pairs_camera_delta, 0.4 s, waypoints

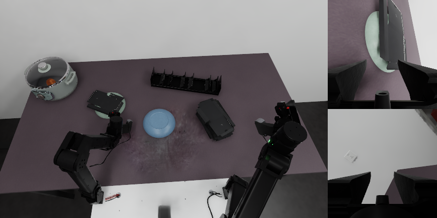R 464 -7 657, 57 -68 46, 51 73 45, 44. L -301 50 1061, -33 -43 84, 22 -90 -38, 59. Camera 986, -1 -51 -86

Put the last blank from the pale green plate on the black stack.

R: position x=+0 y=+0 z=+0 rotation rx=-0.1 ry=+0.0 rz=+0.0 grip=+1 | L: position x=-1 y=-35 z=+17 rotation rx=+0.5 ry=+0.4 rz=-0.2 grip=+1
